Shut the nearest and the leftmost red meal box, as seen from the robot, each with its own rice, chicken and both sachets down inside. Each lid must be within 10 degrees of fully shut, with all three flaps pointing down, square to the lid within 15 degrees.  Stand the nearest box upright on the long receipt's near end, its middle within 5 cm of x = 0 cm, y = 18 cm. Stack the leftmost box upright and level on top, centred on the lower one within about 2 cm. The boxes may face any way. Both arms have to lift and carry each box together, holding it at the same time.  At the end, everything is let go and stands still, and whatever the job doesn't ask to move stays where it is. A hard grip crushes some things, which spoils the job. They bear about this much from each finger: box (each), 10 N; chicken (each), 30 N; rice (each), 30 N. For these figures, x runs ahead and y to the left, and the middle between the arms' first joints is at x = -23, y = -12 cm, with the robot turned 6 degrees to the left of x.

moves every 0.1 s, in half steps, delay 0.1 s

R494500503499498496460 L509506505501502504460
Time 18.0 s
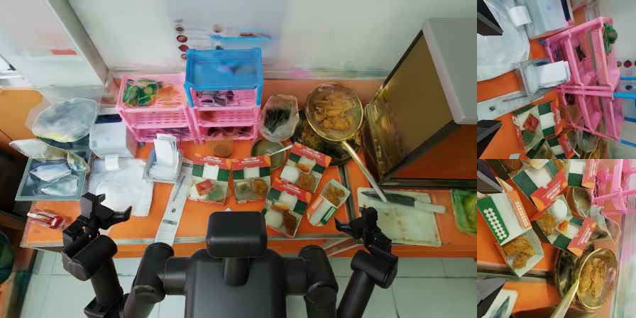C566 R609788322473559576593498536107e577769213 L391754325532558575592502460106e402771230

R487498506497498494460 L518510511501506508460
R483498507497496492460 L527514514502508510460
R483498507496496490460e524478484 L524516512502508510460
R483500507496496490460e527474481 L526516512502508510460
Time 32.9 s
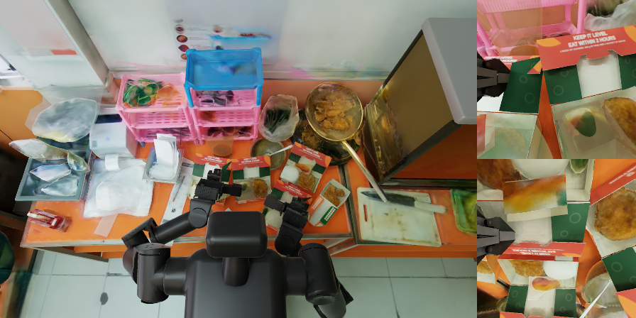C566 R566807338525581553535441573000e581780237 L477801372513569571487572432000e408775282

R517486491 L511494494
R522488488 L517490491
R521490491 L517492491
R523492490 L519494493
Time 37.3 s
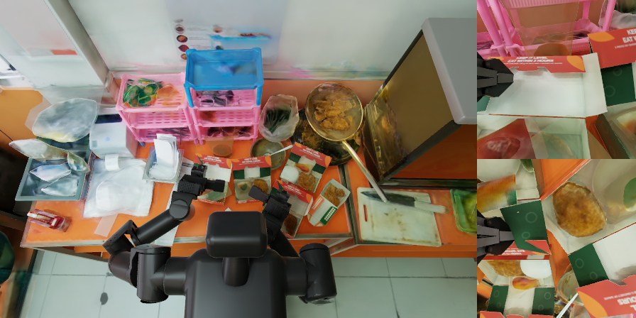C566 R551807346529581551539441571000e566786250 L459803378514569571487573433000e396768277

R491490506 L489494496e496500488
R491490506 L489494496
R487488506 L483492497
R483488509 L475490498
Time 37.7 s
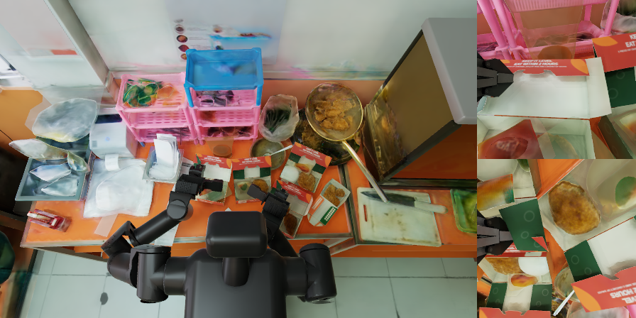C566 R549805347528581551539441571000e564786252 L457801377513569571487573432000e394768276

R485490508 L477492498
R483492511 L476496500
R480494513 L474496500
R474494514 L468496501
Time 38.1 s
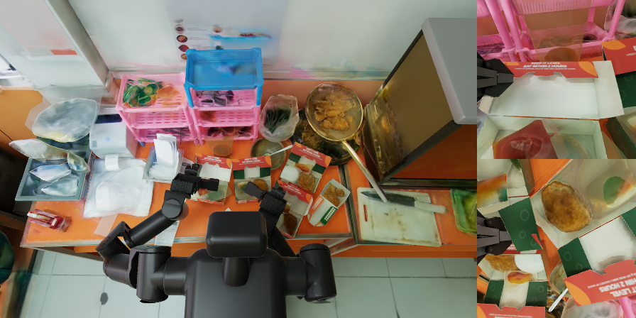C566 R546803348528581551539441571000e560786254 L453799377514569571487572432000e391765275

R474492514 L468494501
R483494509 L480498499
R491498506 L488500500
R493500505 L492504499
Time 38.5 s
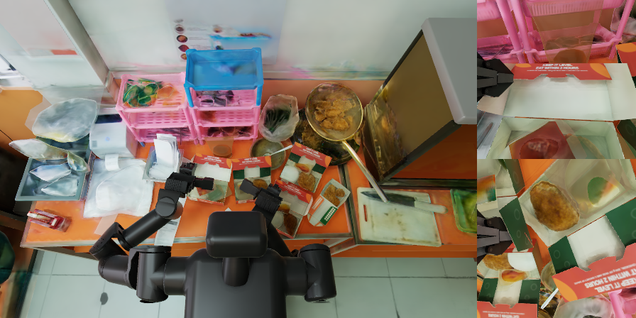C566 R542802351528581551539441571000e556787256 L448798378513569571487572432000e388763274

R504498497 L501500496500504498500
R519496491502498502500 L515498494
R528496485503496504500 L523498492500504498500
R530494485503498504500 L529498491
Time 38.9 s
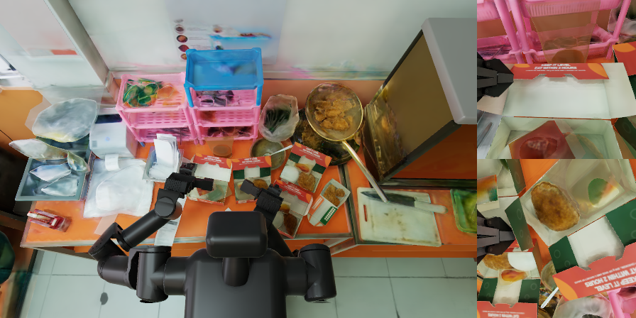C566 R543802350527581552539441571000e558786256 L449798377515569571487573433000e388763273

R530494485503498504500 L529494491499504496500
R530496485505498503500 L529494491
R522498488 L517496495
R518500487506492509500 L518500497503508491500
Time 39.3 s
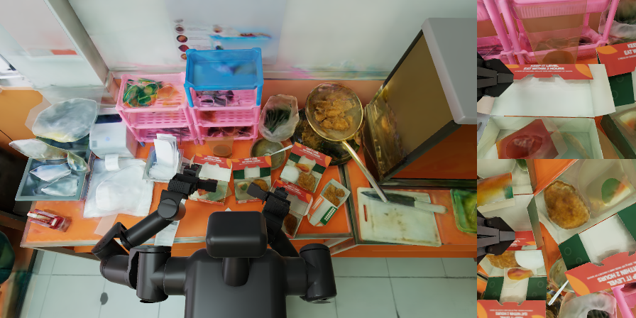C566 R548801347524580555539441570000e567785252 L454797376518569570487573433000e389764274

R522500486511484518500 L518502499504514487500
R524500486510486513500 L505506495501512492500
R524500484508486513500 L504506497501510492500
R524500486511484517500 L508504499502512489500e493496481
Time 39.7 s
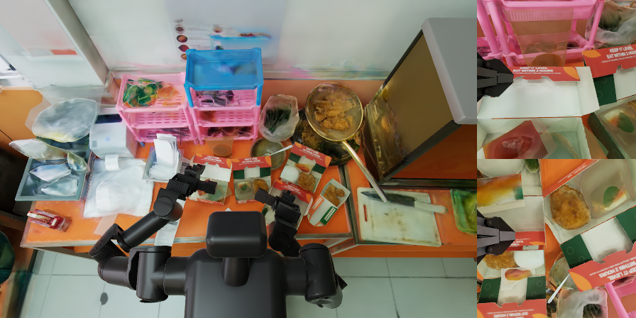C566 R551801345509578561538440571000e580782246 L459796375529565570487575436000e388763272

R528498485510488513500e568458447 L508506497502510489500
R524500484508490511500e549458442 L506508497500510490500
R522500484506488513500 L507508495501510492500
R526500484506490511500 L502506500501508492500
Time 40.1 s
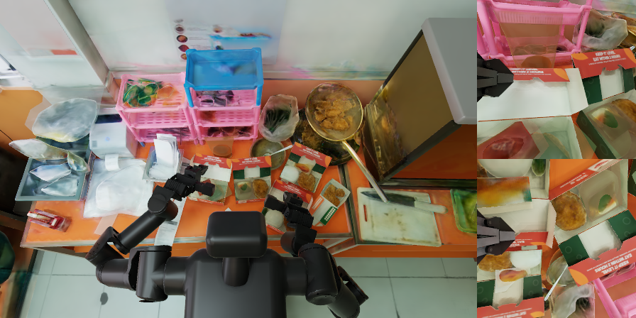C566 R554801344494574567538440570000e592774237 L461796375540561568487578438000e386762270

R526498488507492509500 L504506497501508492500
R520502489505494507500 L502504500501506494500
R521500491505494507500 L504506497501506496500
R517500491505494507500 L504506497501506496500
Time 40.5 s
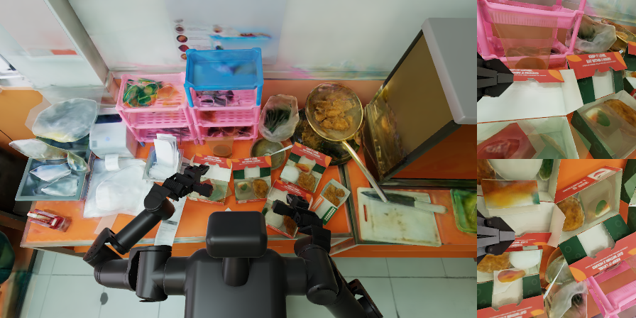C566 R556801342483570570538439570000e597766227 L463797375548557567488579440000e385761269

R521502491505496505500 L502506498499506496500
R517504491503496506500 L500504500499506496500
R515504494503496506500 L500502500501504496500
R514502496 L500500502501502496500
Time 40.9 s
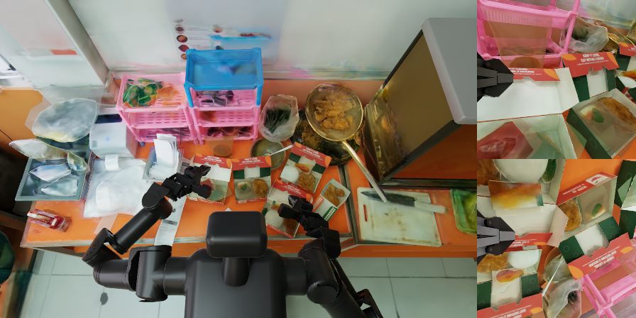C566 R558801340476566571537439570000e598762221 L464797374553555565488580441000e385761269

R514502496503498504500 L500504500499504496500
R510502496503496506500 L500504500
R514504496503498504500e494494485 L498502500502502498500
R510502496502498502500e492496487 L502500500
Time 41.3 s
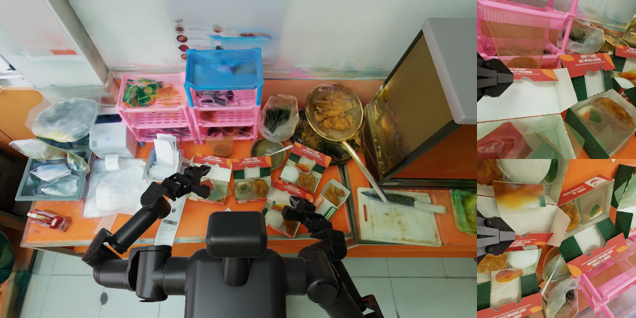C566 R560801340471564572537439570000e598760218 L465797374556553564489581442000e385760269

R510502496501498504500 L500504500500502498500
R508500497501498504500 L502504498500504498500
R510500496502498502500
R508500497503498504500 L500500502500502498500
